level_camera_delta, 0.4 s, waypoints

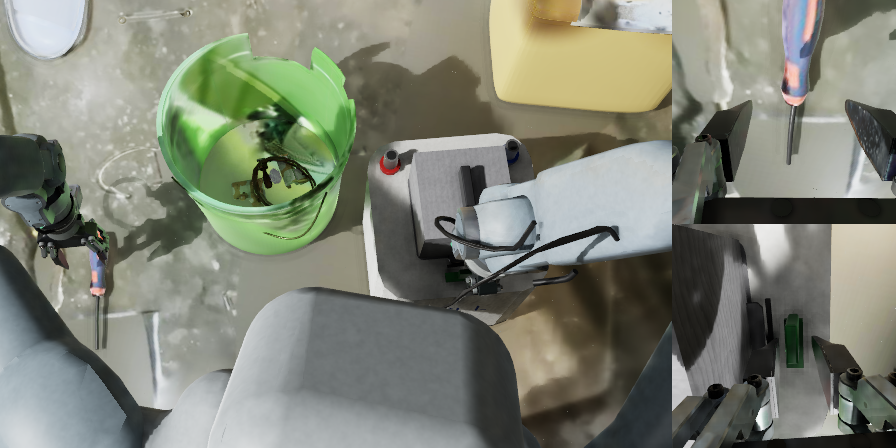R 192 1167 324, -1 99 10, 9 10 -99, 23. L -422 1362 395, 2 98 -19, 99 1 13, 61. Camera 1450, 0 95 32, 100 0 0

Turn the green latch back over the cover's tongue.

R500504502500500500477 L500500500500500500501
